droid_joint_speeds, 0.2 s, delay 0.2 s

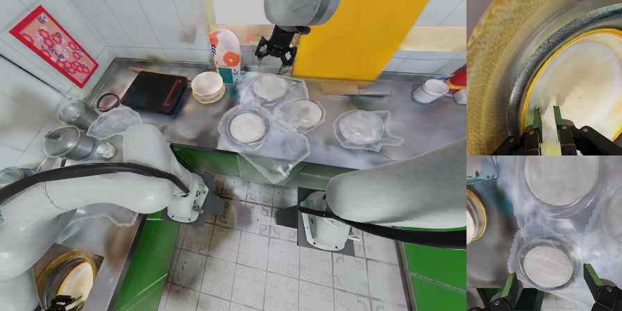R joints 5 4 22 -119 11 129 27, 509 -7 458, 2 21 -98, -9 -97 -21, 88. L joints 120 81 39 -62 -55 125 33, -581 746 72, 6 5 -100, 71 70 7, 21. Camera -91 10 924, 37 14 -92, 16 -98 -9

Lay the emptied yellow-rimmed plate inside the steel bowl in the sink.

[0.00, 0.00, 0.00, 0.00, 0.00, 0.00, 0.00, 0.00, -0.06, -0.19, 0.07, -0.10, 0.16, -0.08, 0.18, 0.77]
